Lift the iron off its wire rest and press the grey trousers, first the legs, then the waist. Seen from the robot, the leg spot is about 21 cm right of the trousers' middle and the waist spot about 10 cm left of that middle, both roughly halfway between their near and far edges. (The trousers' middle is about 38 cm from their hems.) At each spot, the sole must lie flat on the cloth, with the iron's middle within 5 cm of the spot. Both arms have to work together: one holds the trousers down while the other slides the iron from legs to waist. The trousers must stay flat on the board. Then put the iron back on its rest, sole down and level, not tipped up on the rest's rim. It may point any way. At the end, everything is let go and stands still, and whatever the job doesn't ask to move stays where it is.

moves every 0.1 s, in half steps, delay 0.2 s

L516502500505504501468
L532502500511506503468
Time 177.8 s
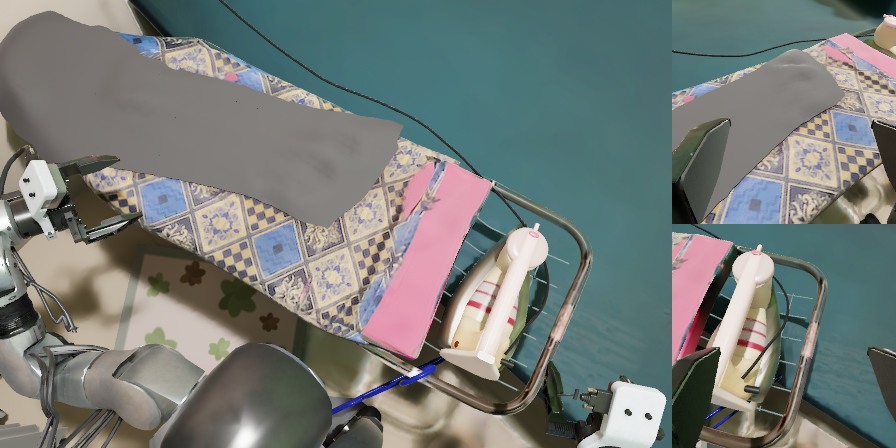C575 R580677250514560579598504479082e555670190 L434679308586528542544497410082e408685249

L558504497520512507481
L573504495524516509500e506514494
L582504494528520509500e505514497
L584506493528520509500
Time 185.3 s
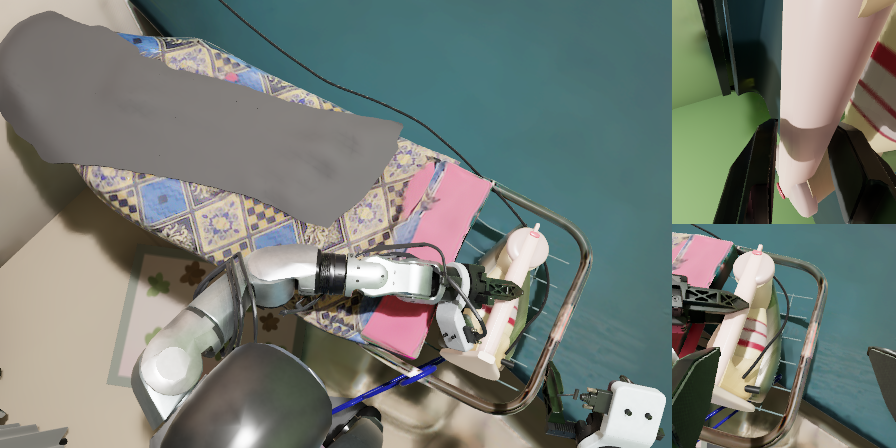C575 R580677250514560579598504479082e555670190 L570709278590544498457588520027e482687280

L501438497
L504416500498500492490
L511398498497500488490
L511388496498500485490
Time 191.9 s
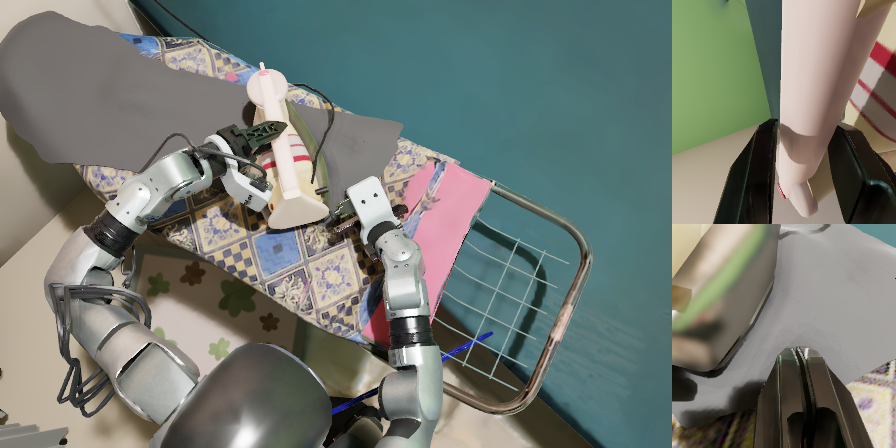C575 R509721321458550575588503548000e529689241 L483694335572542556456589490027e420682276

R489514497 L490524499494498506490
R489516497 L490522499494498506490
R489514497 L490522499494498506490
R488514495 L490522499494498506490
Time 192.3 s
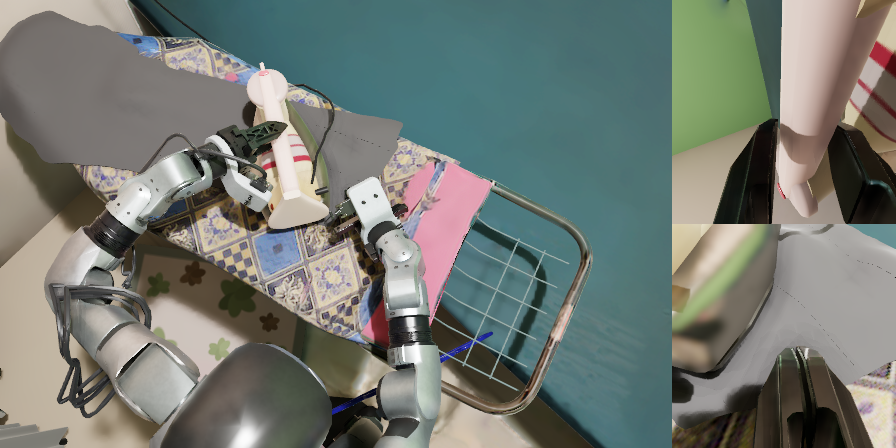C575 R509721322457548576588502548000e529689242 L483694335572541556456589490027e420682276

R490512494495498496500 L490522499494498506490
R490512494496498498500 L490520499494498506490
R487512494 L491518501494498506490
R487512494496496498500 L493516500496498505490
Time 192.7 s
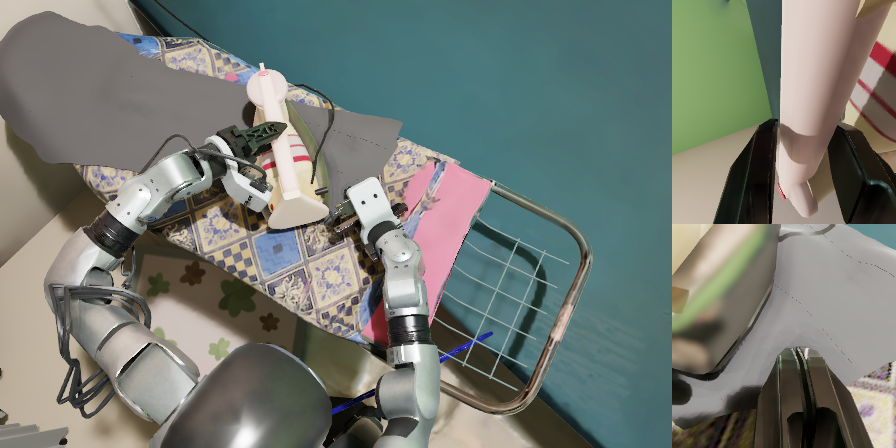C575 R509721322457548577588501548000e528689242 L483694335572541556456589491027e420682275

R490510494495496499500 L493516500495498503490
R493510495495498499500 L495514499
R492510493 L495514499
R492510493 L496512498
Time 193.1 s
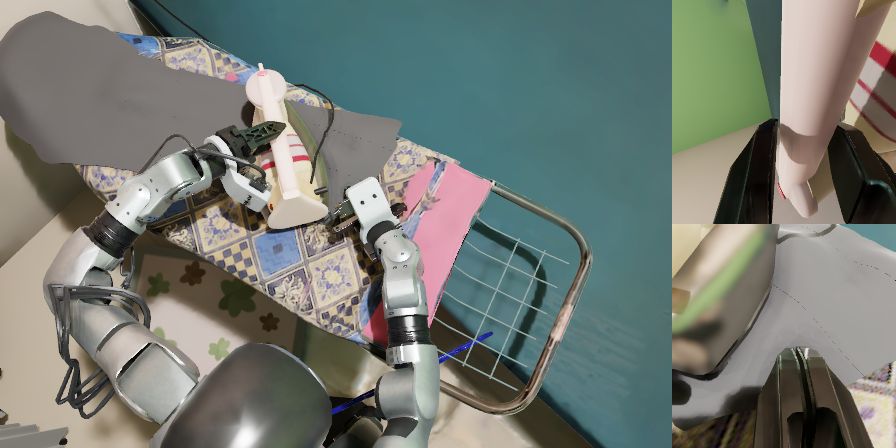C575 R508721323457548577588501548000e528689242 L483694336572541556456589490027e419682275

R492510493 L496510498
R492510493 L497510499
R492510493 L497508499
R493510495 L499508498
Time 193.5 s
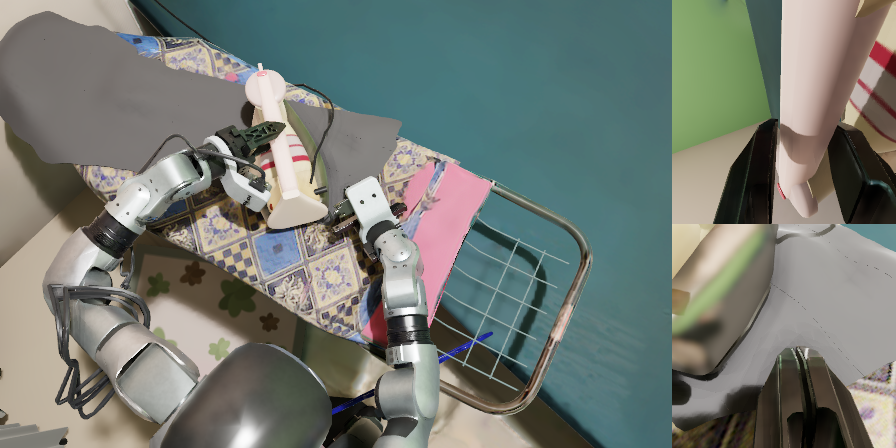C575 R508721323458548577588501548000e528689242 L483694336571541557456589490027e419682275

R493510495 L499508498
R493510495 L499508498
R493508495 L499508498
R493508495 L499506498
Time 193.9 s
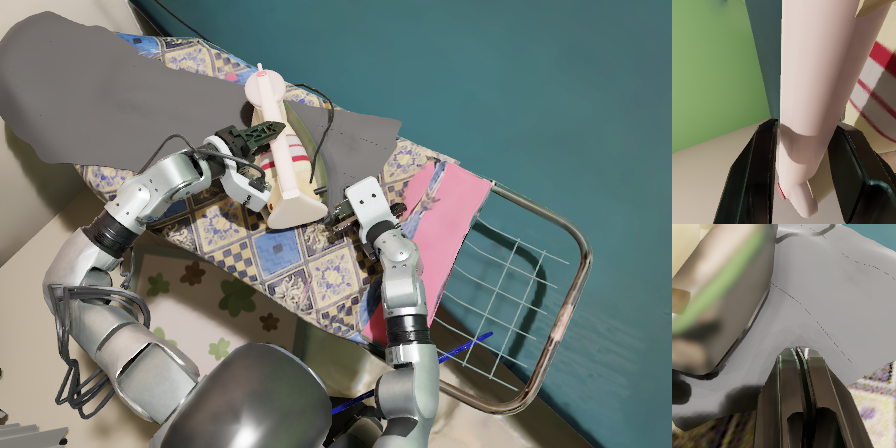C575 R508721323458548577588501548000e528689242 L483695336571541557456589490027e419682275

R493508495 L499506498
R493508495 L499504498
R493508495
R493508495
R493508495
R493508495
R493508495
R493508495 L490502503499496503490
R493510495 L479502507499492503490
R494510494 L463500512498484501490
R494510494 L451498519500478500490
R493510495 L438500524498470501490
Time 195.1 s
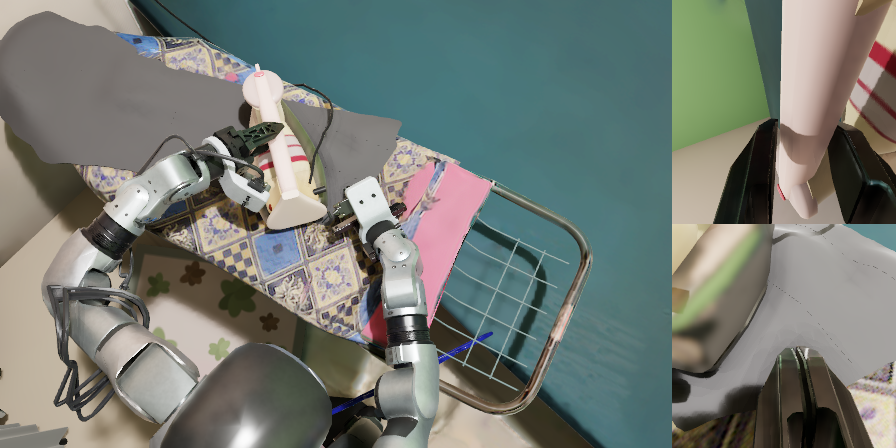C575 R508721323458548577588501548000e528689242 L481694336571541557456589489027e419682274

R494510494 L431498528501468502490
R495510496 L425498529501466502490
R495510496 L421500531501464502490
R495510496 L418498533499462503490
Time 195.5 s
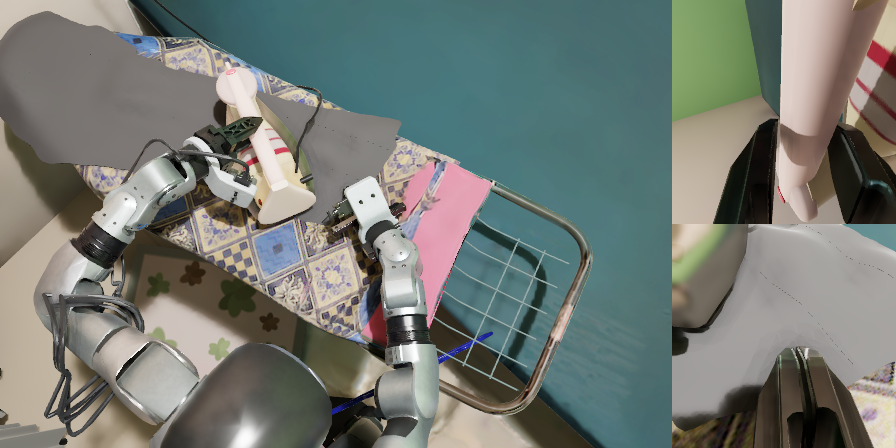C575 R508721323458548577588501548000e528689242 L472694339561541567460590482027e416683271

R497510495 L415500533500460504490
R497508495 L414500531499460503490
R497508495 L413500529501460502490
R497510495 L413500529501462502490
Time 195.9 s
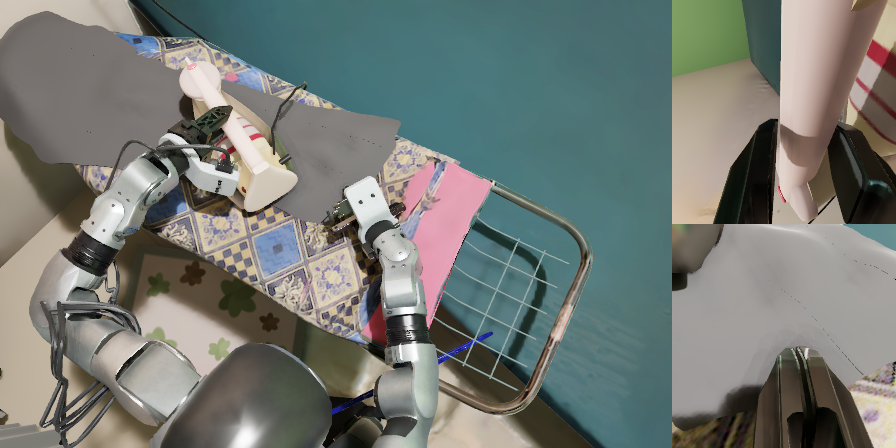C575 R508722323457548577588501548000e528689242 L461694343549541577463590475027e415684268

R497510495 L409502530499460503490
R497510495 L407502530499460503490
R497510495 L404502530500458500490
R497510495 L407502526500460500490
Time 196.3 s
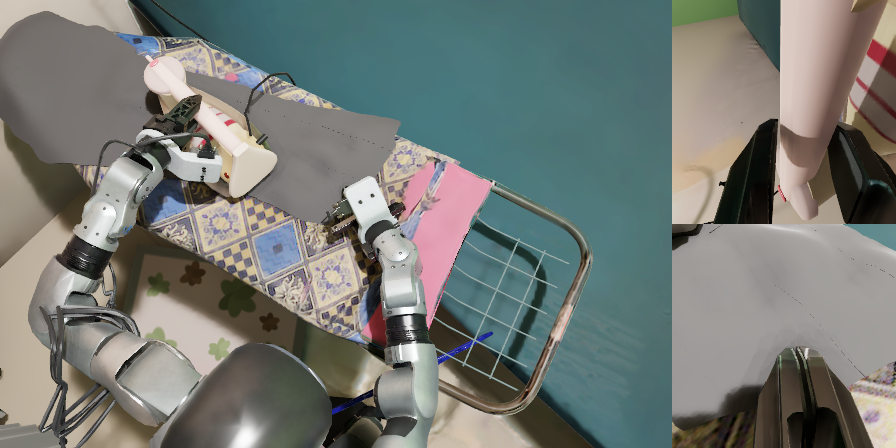C575 R508721323457548577588501548000e528689242 L450694347534542584467589469027e414685267

R497510495 L407502526500458500490
R497510495 L404502525498458501490
R497508495 L403504524498458501490
R497510495 L408504521498460501490
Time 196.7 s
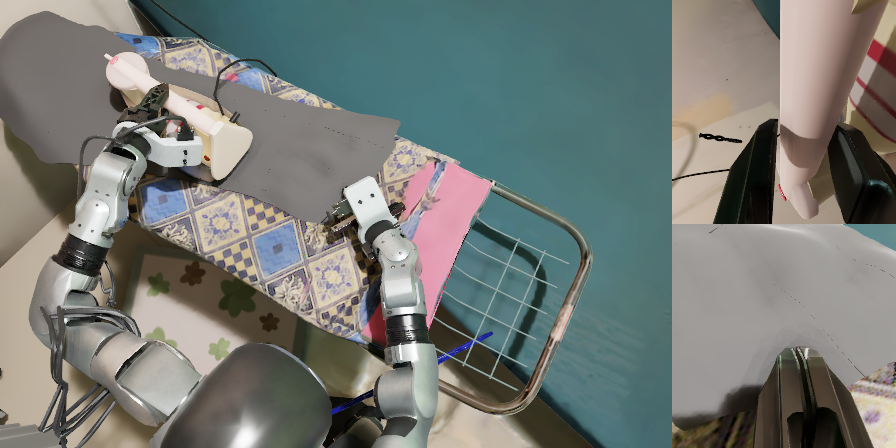C575 R508721323457548577588501548000e528689242 L435694352514542590475589462027e414685267

R497510495 L410504520500462500490
R499510494 L434504513500472500490
R499510494 L439504510500474500490e500486507
R497508495 L443504510498476501490e501486509
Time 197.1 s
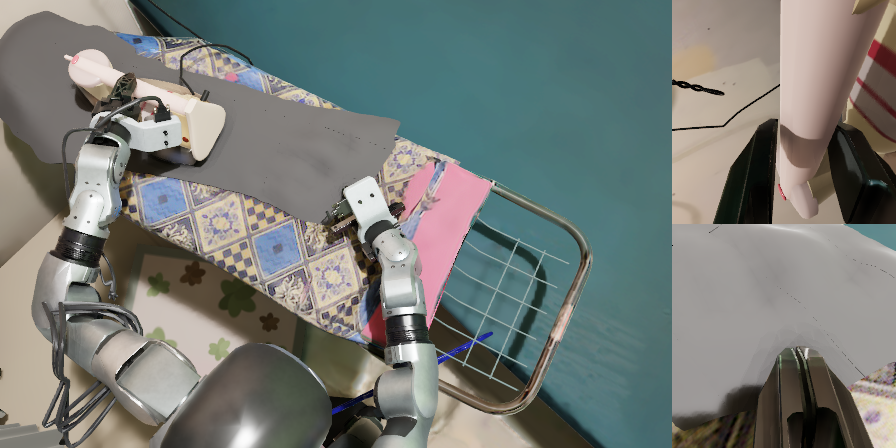C575 R508721323457548577588501548000e528689242 L423694356497542591482589459027e415684269

R497510495 L441506511499474498490
R499510494 L453506506499480498490
R500510496 L458506503499484498490
R497508495 L463506503500486500490
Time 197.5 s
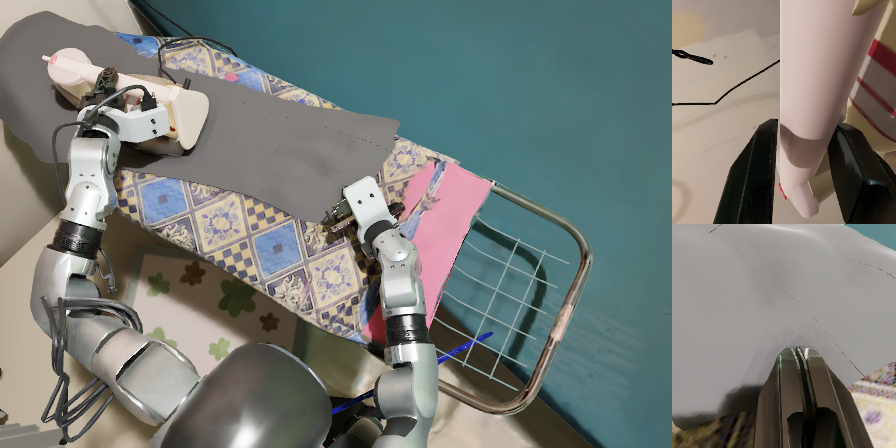C575 R507721323457548577588501548000e528689242 L417694357489542590486589457027e416683270

R500508496 L464506502500486500490
R500508496 L469506502500486500490
R500508496 L469506502497486499490
R500508496 L468506500497488499490
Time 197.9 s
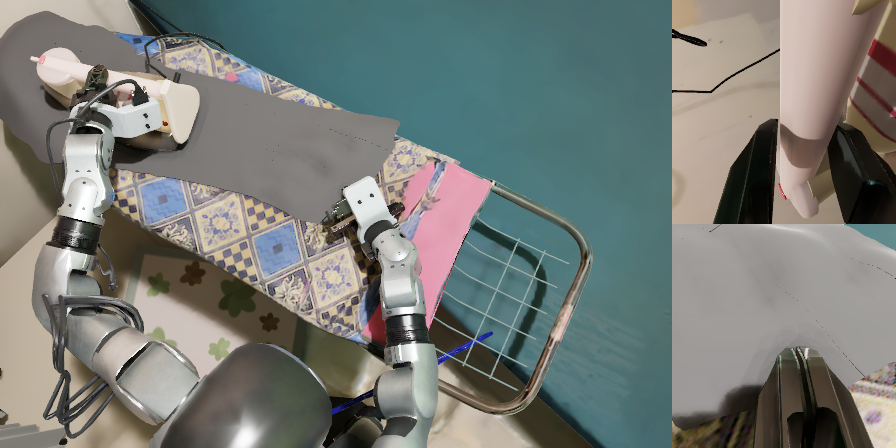C575 R507722323457548577588501548000e528689242 L414694358485541590488589457027e416682271

R500508496 L469510499498490501490
R500508496 L472510500500492500490
R500508496 L478510499499492498490
R500508496 L482510497497494499490
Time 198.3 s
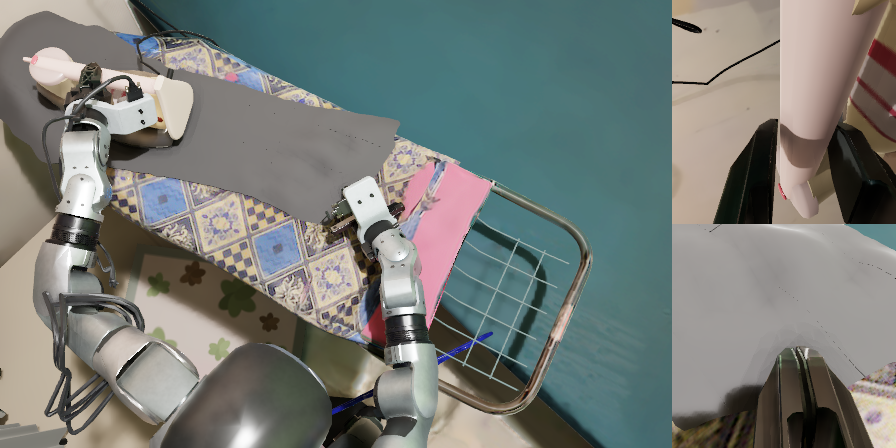C575 R507722323457548577588501548000e528689242 L411694359482541589489589456027e417682272

R500508496 L486510496497494499490
R500508496 L486510496
R500508496 L486508496
R500508496 L486508496
R500508496 L486510496
R500508496 L486510496
R500508496 L486508496
R500508496 L486508496
R500508496 L486510496
R500508496 L486510496
R500508496 L486510496
R501498497 L486498496
R503488498 L486488496
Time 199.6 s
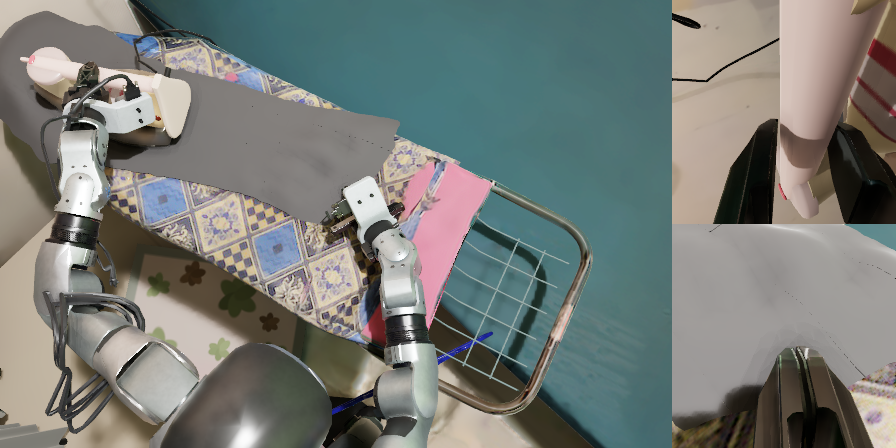C575 R507722323457548577587501548000e528689242 L410694360481541589490589457026e417682272

R508472498 L491468496
R515458498 L494450497
R535454493503504501500 L517444497503502498490
R551452489507508500500 L540438502508510498490
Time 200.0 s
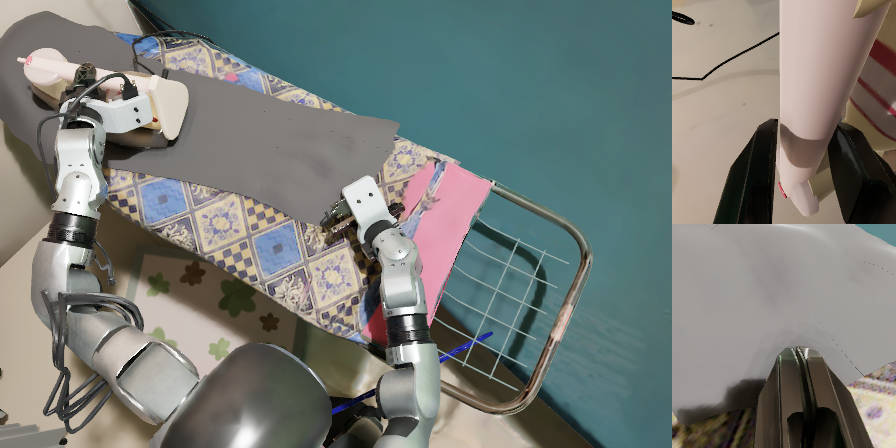C575 R508721321457552574587502549000e529689242 L409694358479545587490587452027e416680272

R558448485511510503500 L570436506513520499490
R557446483512510505500 L590436508516526500490
R559448482514510504500 L599432508521528500490
R559446482514508504500 L599430508522526499490
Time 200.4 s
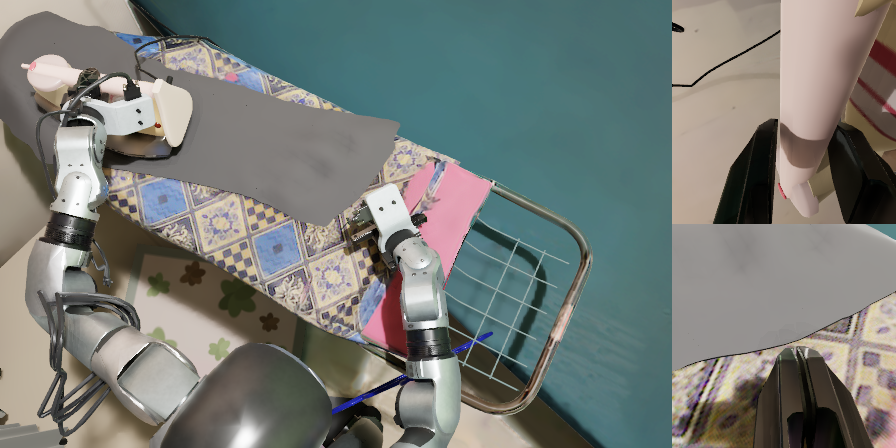C575 R518719316461555574589503545000e536689237 L413693356482552584490584446027e416679272

R558444481514508504500 L597426509522524499490
R560444480514510504500 L600424509525526499490
R557444479515510503540 L600422509525526499490
R557446479514510501540 L597418509528526500490
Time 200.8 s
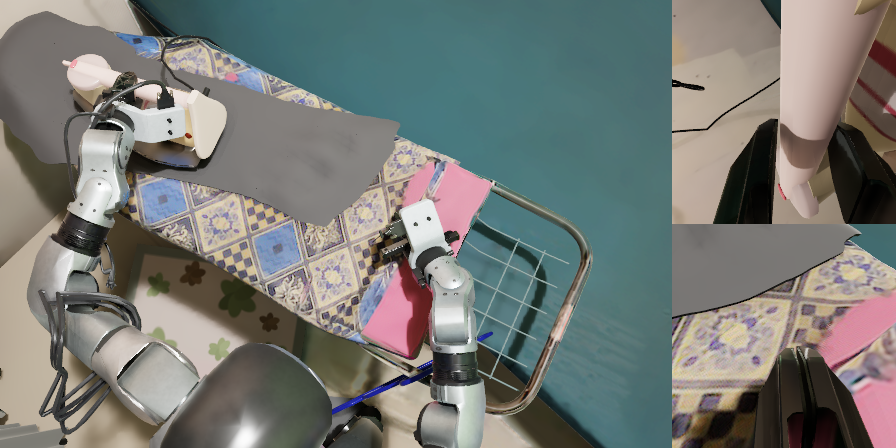C575 R530717310467555577593502538000e542690230 L428692354494554584484582446027e416679272

R559444478514508501540 L597416509527526498490
R560444477514508501540 L595416508527524498490
R562444476515510503537 L595418508527524498490
R561446474515510503521 L594420506527524498490
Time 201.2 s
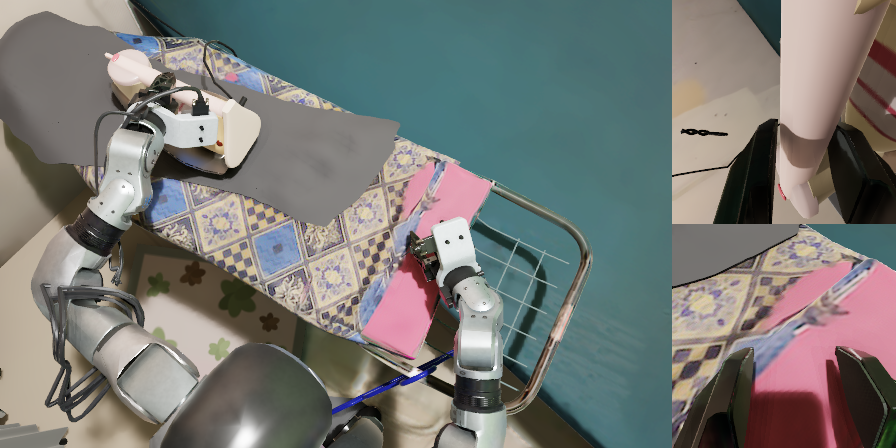C575 R541714304473555579595502531052e547689223 L443690353507554584477582448027e418678275

R561444474514510501506 L593426504524524498490
R563444473514510501500 L590424504526522497490
R562444471516510500500 L588424505526522497490
R563444469515512498500 L585426504526522497490
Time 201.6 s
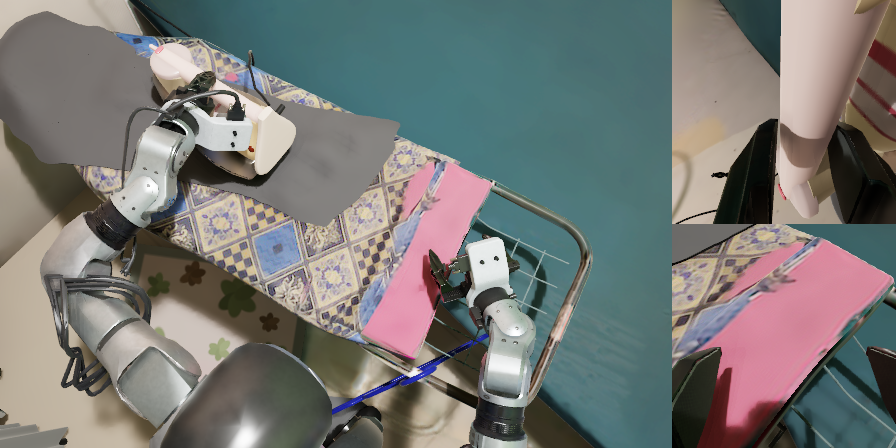C575 R552711296478554581597503525081e551688216 L459687352518554582471583452027e422676280

R561442470517512497500 L584426505525522495490
R561440470515510498500 L581426504525520495490
R563440469515510498500 L580424503527518494490
R566442467517512497500 L578422499528518493490
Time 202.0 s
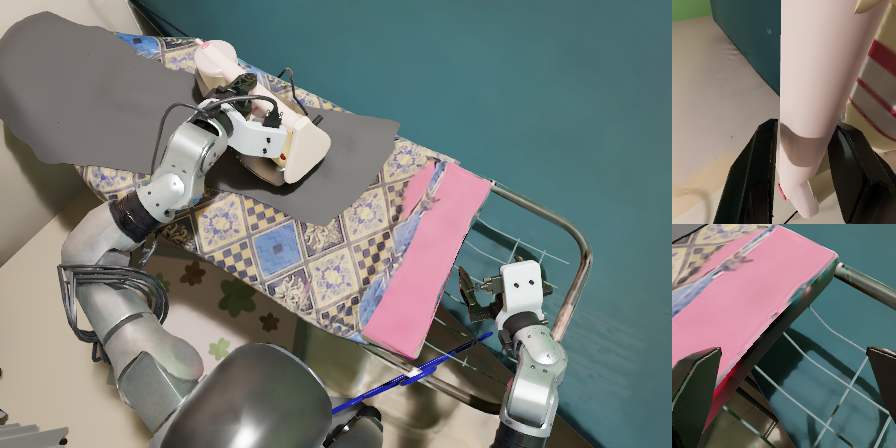C575 R564708288484554583599504516081e553685209 L476685349531555577464582456027e429676285

R564446463517512497500 L574420492527516491490
R564442463516512495500 L573420486527516491490
R563440461516512495500 L574418480526514490490
R562442460516512495500 L576414479527514487490
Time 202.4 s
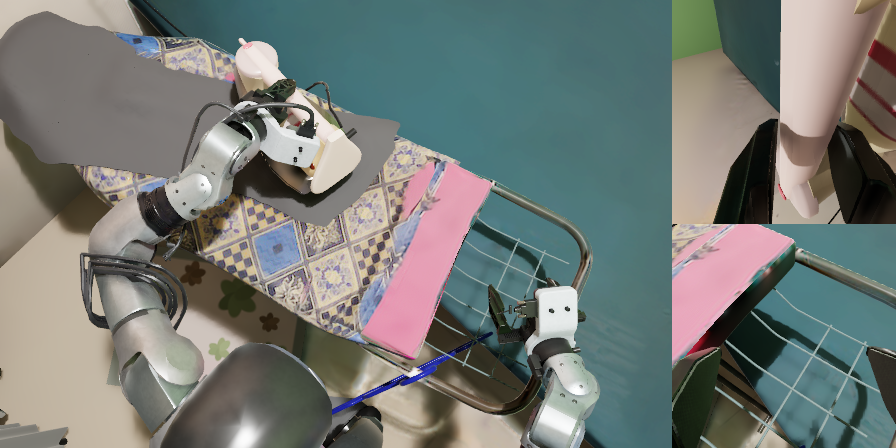C575 R573705280489553584599504510081e554683204 L488684346538556574459582460027e435677288

R561442458516512495500 L579414477526514485490
R561442458515512494500 L576414479528514484490
R560442456515512494500 L575414478528514484490
R562442455515512494500 L577414477526514485490
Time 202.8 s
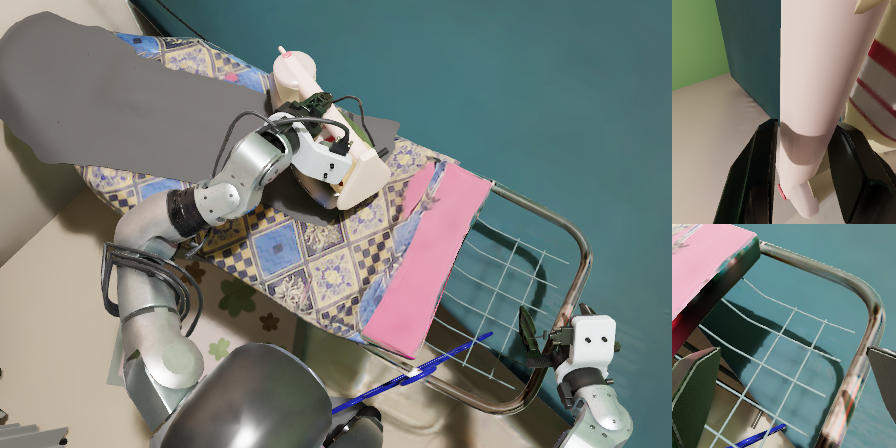C575 R583702271496552585600505502081e555680199 L501683340545556570454581464027e443678291

R559444454515512494500 L576412479525514483490
R558444453514512492500 L577414481524514482490
R556444449511512491500 L574414480524512482490
R555444448511512491500 L578414478524514482490
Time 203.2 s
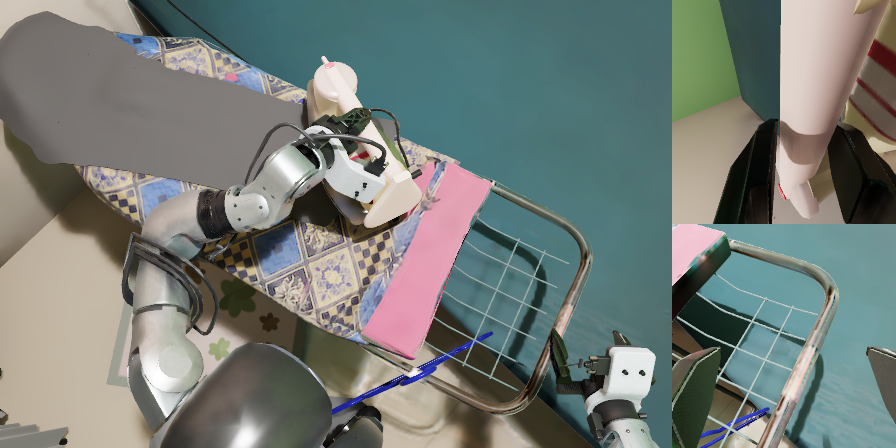C575 R593699261503551586600506494081e555677195 L516681333552556564450581469027e453678293

R549448456511512491500 L579412477523514480490
R540454465511510491500 L578412478523514480490
R527460482510504490500 L578414471523518480490
R518464494509502488500 L574414469524518477490
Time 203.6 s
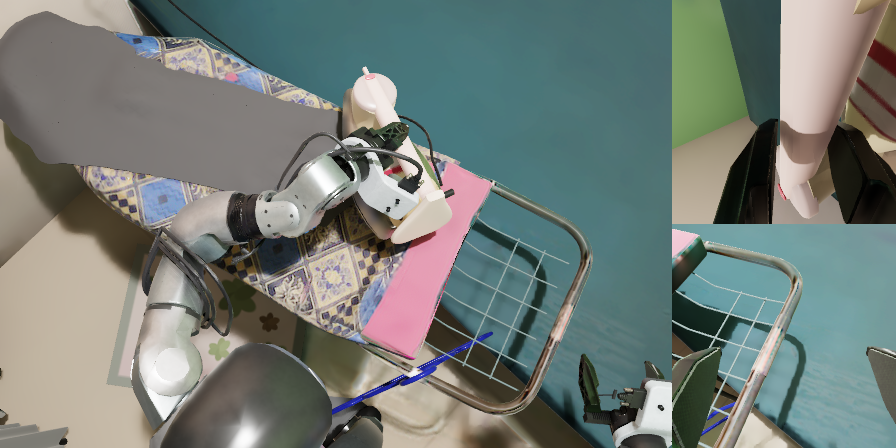C575 R599695253508550586599507487081e555675193 L527680328557556559448581473027e461677293

R512466500507500489500 L570416462524522477490
R511464503507500489500 L571416455521526476490
R511466503507500489500 L572414452521528476490
R511466503507500489500 L575416445518530476490
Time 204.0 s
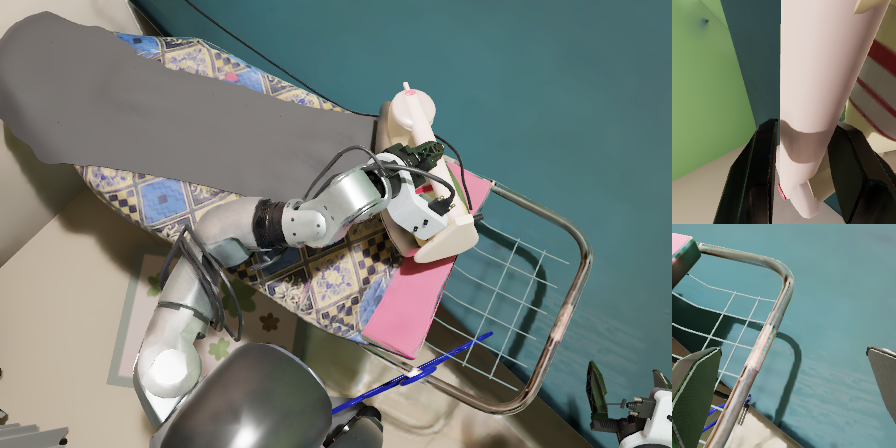C575 R601695251509549587599507486081e555674192 L538680320564556553445581479027e469677291

R508474502507500492500 L572418445518528476490
R504482502504500495500 L570418446517528474490
R503490501 L570418446517528474490
R501494502 L572418445516530475490
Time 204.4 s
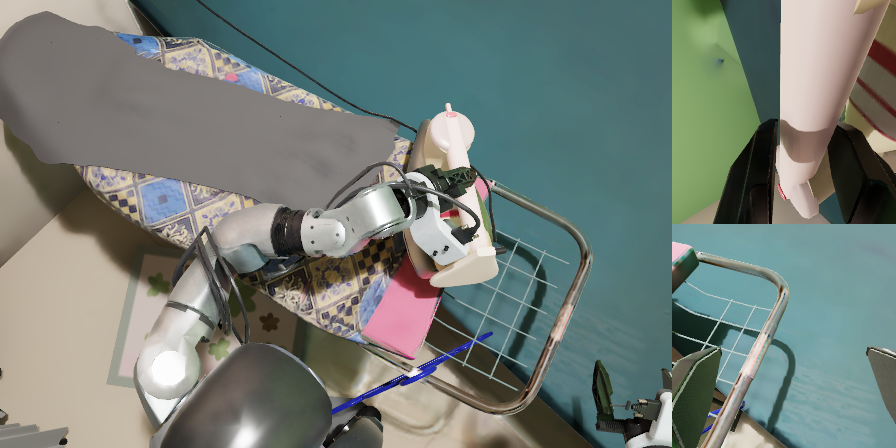C575 R602692252511547588599504486081e555673192 L549679310572556542443582488027e474676289

L567426441516532475490
L563434436513532474490
L555442431513534474490
L553446428512536472490
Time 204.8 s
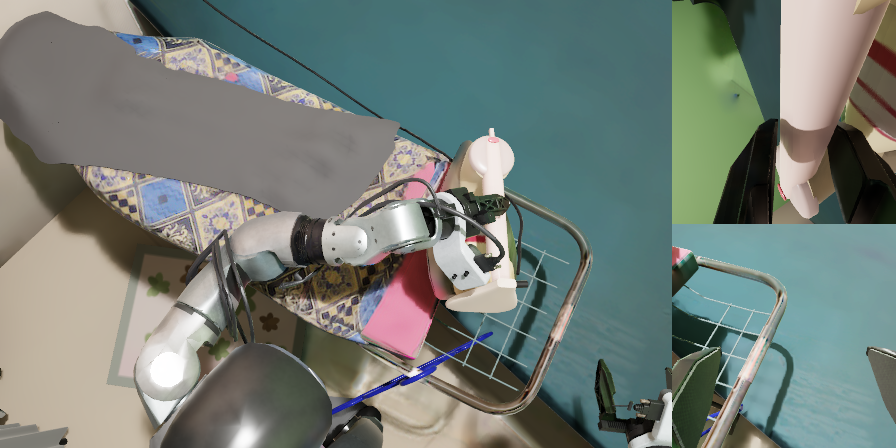C575 R602690252511546588599503486081e555673192 L559680301578555529443582497027e480675286

L551448424510538473490
L549452425508536474490
L537444449508524474490
L534446455508522474490
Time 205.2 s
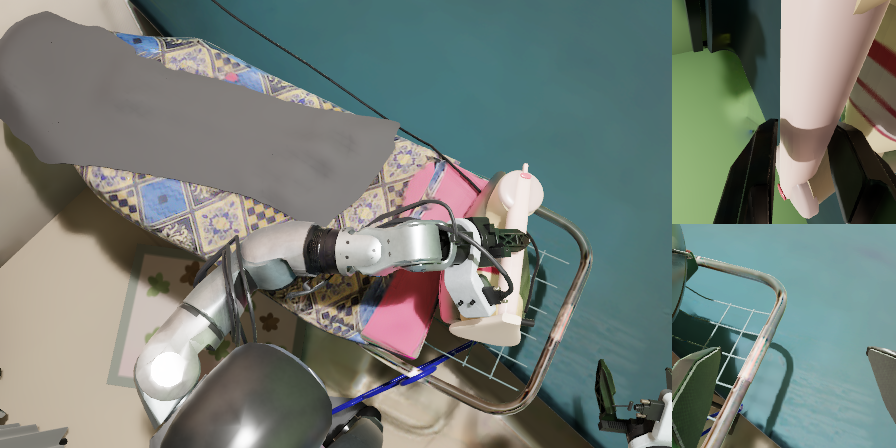C575 R602690252511546588599503486081e555673192 L566684288583554511445583509027e483677284

L534450459508520474490
L534452459507520475490
L531450461507518475490
L526448469506514474490
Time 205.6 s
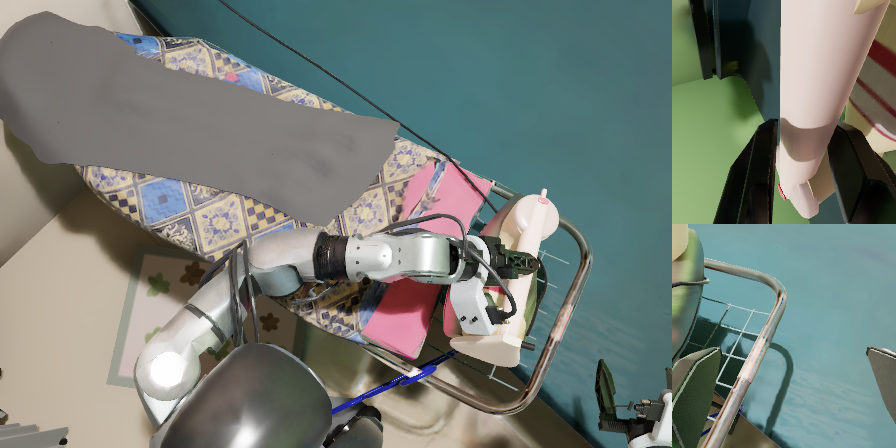C575 R602690252511546588599503486081e555673192 L569687281584554503446583515027e485678282

L523448475504512475490
L523446475507512475490
L522442478507512475490
L521438481506510474490
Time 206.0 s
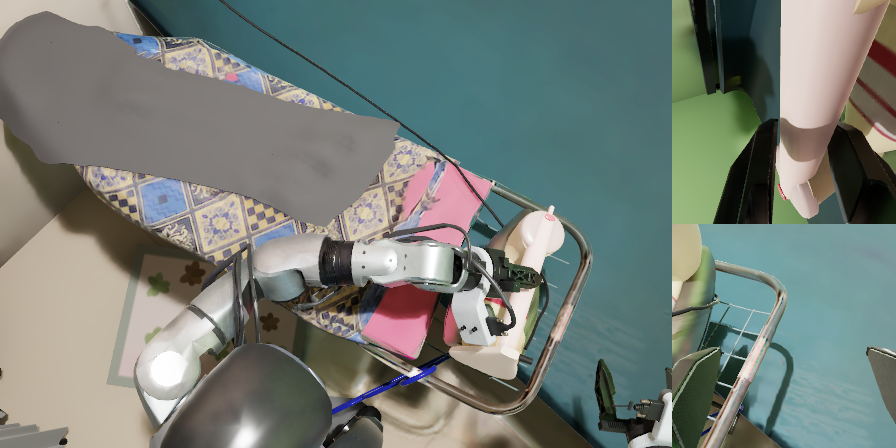C575 R602691252511546588599503486081e555673192 L570691279584554499447583517027e486679281

L521438481504508475490
L521438481504508475490
L521440481507508475490
L523440480507510475490
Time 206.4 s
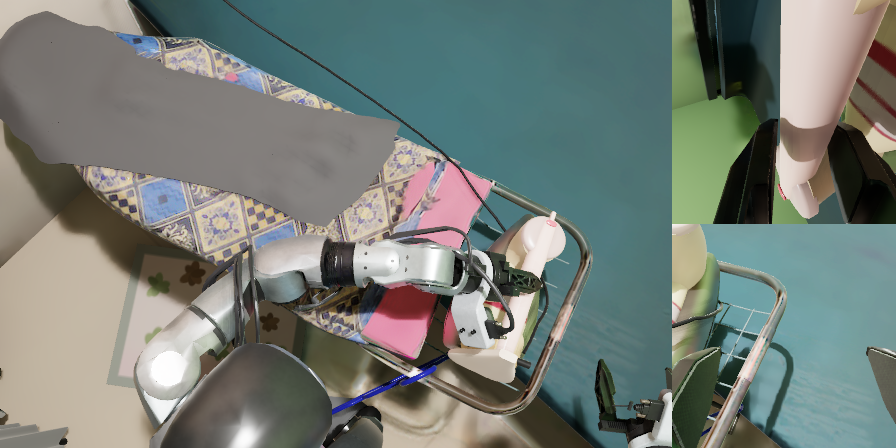C575 R602691252511546588599503486081e555673192 L571692278584554497448583517027e486679280

L522436485507508475490
L520432486504506475490
L520428486506506474490
L520428486506506474490
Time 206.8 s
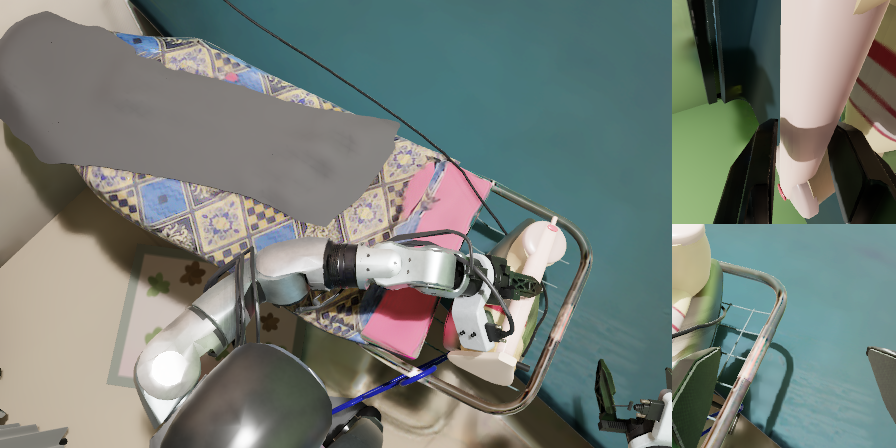C575 R602691252511546588599503486081e555673192 L571694277584554496448583518027e487680280

L520428486506506474490
L518428487504506475490
L515438487503506477490
L509458492501504486490
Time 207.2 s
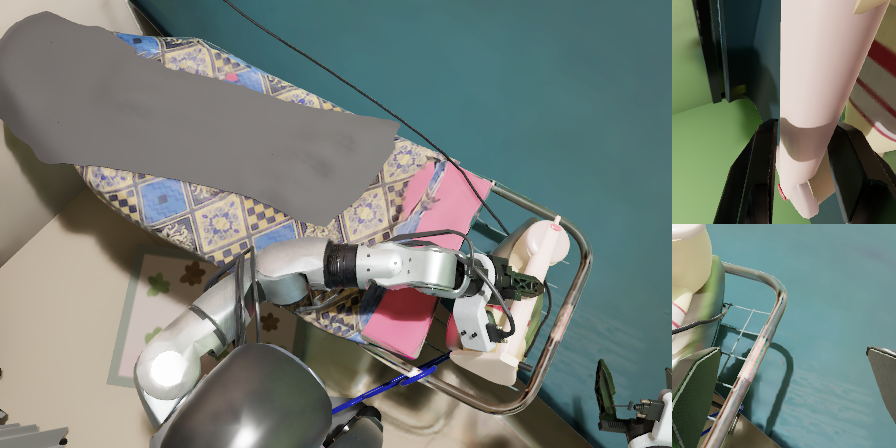C575 R602691252511546588599503486081e555673192 L572691276586551496451585520027e487679280

L503480498500502493490
L500492500
hold
hold
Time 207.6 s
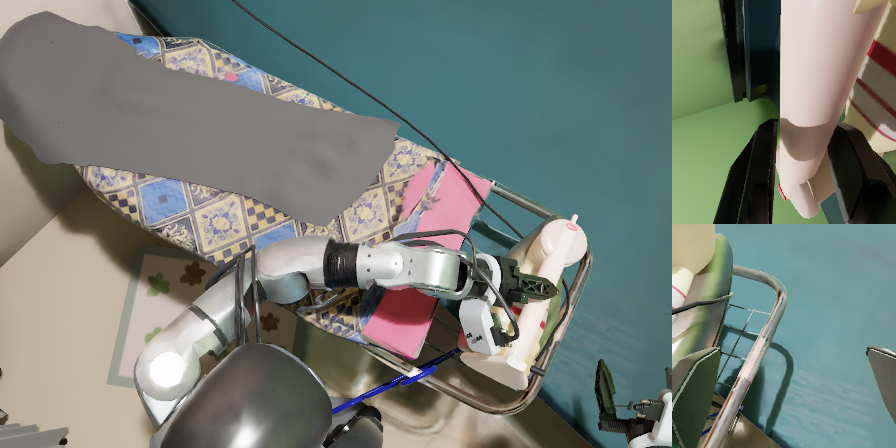C575 R602691252511546588599503486081e555673192 L574685275589545494458588522027e487678280

L500500504
L500500504
hold
hold
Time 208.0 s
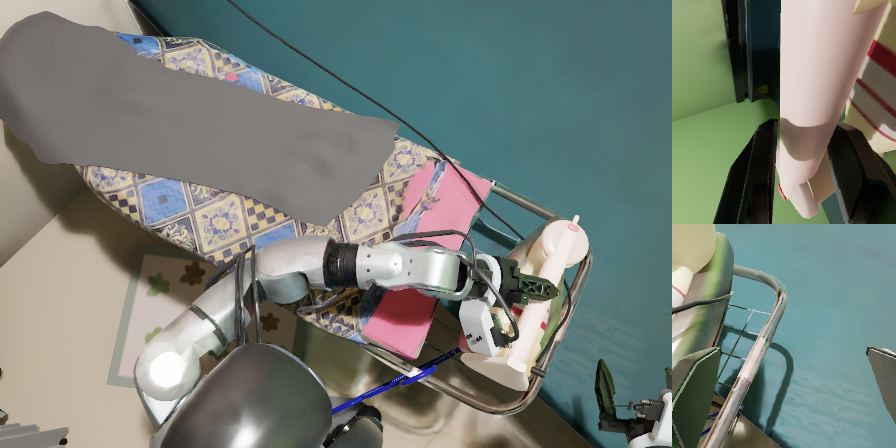C575 R602691252511546588599503486081e555673192 L574685275590544494458588522027e487678280

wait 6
L500512500
L499526498
L500544500
L499560498
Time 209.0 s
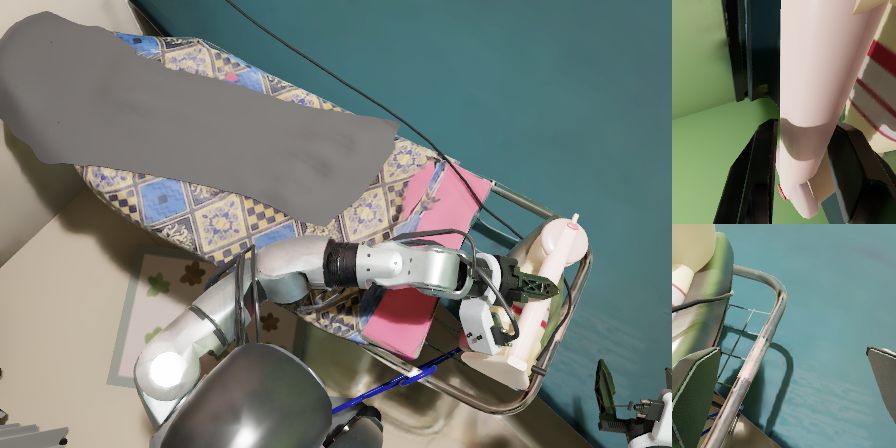C575 R602691252511546588599503486081e555673192 L574685275590543494459589521027e487678280

L500564496
L500564493
L499562491
L500556488
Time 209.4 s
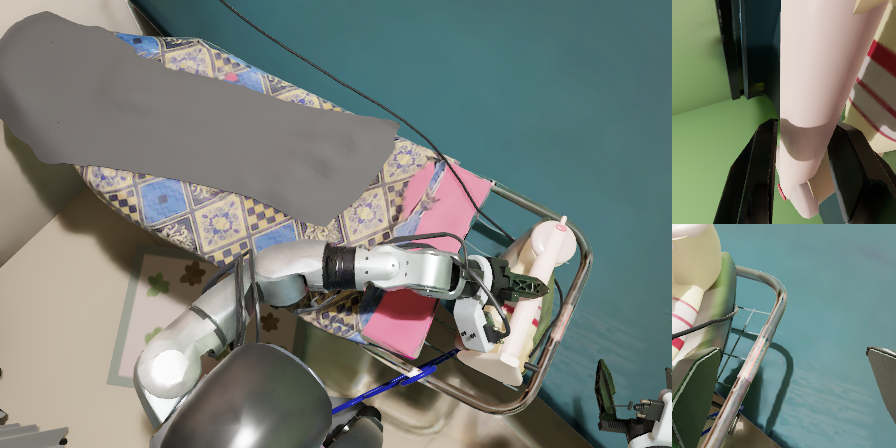C575 R602691252511546588599503486081e555673192 L573694276590543495458589520027e486682279

L500542488
L502536487
L502532487
L501534486
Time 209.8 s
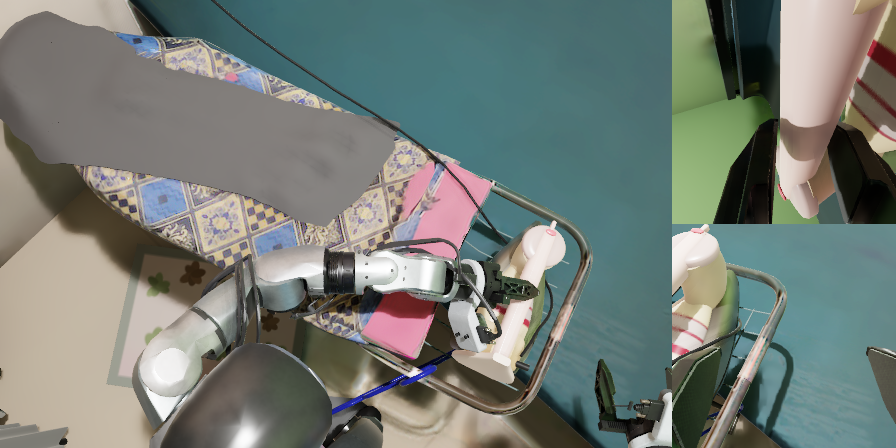C575 R602691252511546588599503486081e555673192 L573702277590543496458588521027e485686278

L499530487
L499524487
L500522484
L500524484
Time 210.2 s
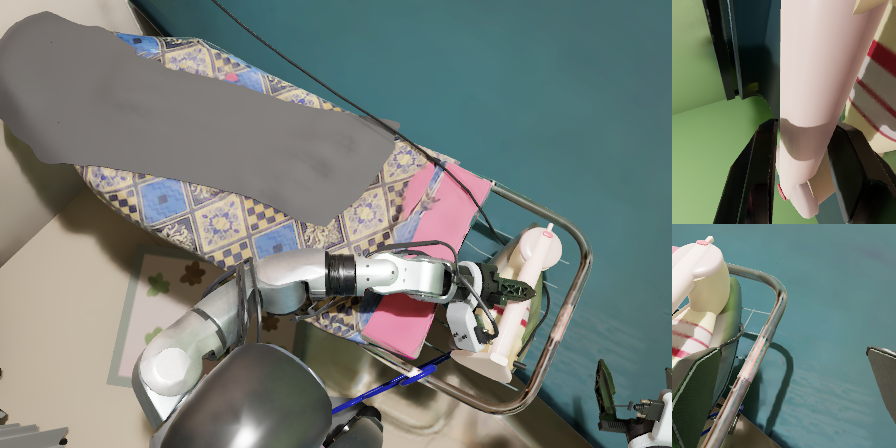C575 R602691252511546588599503486081e555673192 L573706277590543496458588521027e485687277

L500522484
L497524483
L497528483
L498526485499502505490
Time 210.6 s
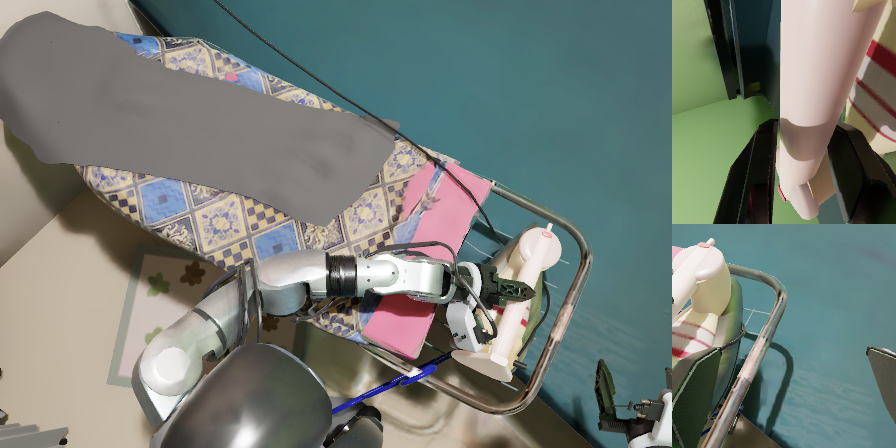C575 R602691252511546588599503486081e555673192 L574707277591542496460589521027e486687277

L496522486499502505490
L495520487499502505524
L495518487500502504524
L496518489501502506519
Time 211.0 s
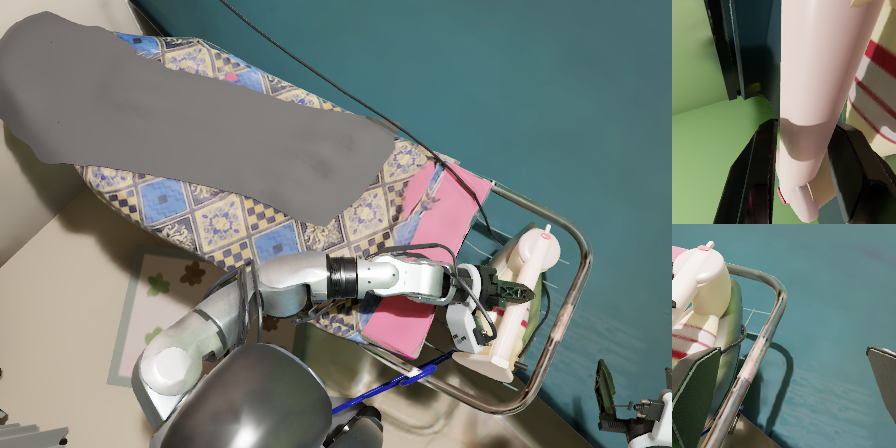C575 R602691252511546588599503486081e555673192 L574708276591542496460589521028e486687277

L492530491500504512500
L491532492500502512500
L493526495501502509500
L496516498
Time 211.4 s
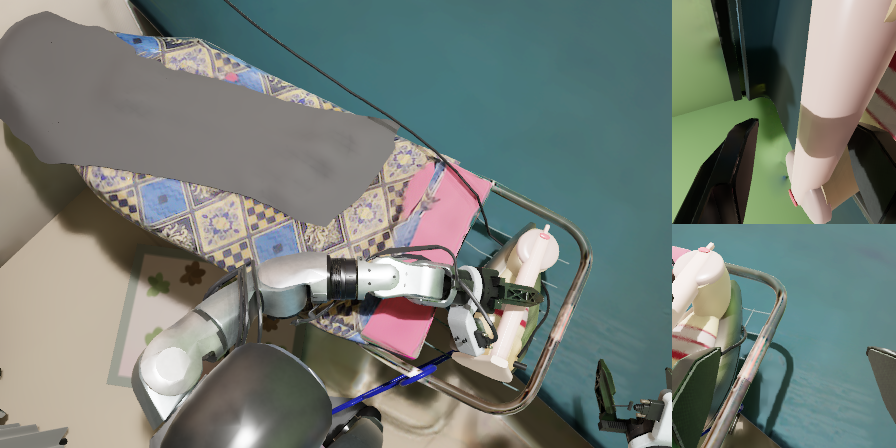C575 R602691252511546588599503486081e555673192 L574707275591541495461590522049e486687277

L497508499
L498506501
hold
hold
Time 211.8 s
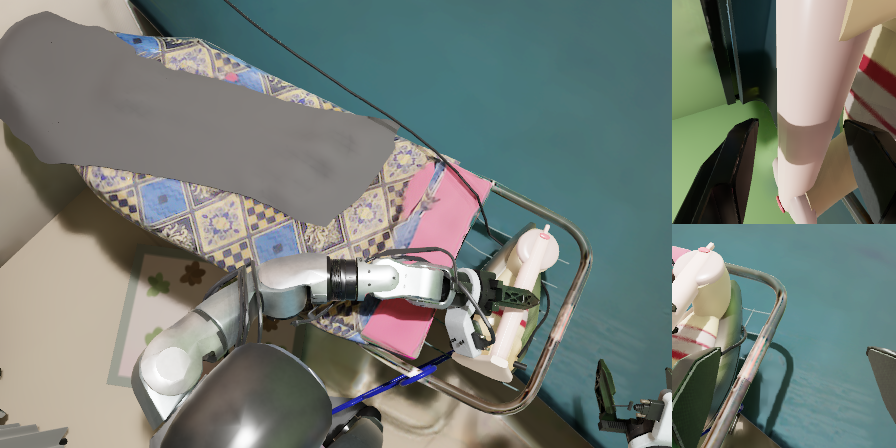C575 R602691252511546588599503486081e555673192 L574709275590543494459589522049e485688277

hold
L483492503
L467484503
L452466500
L446454499
L441448506
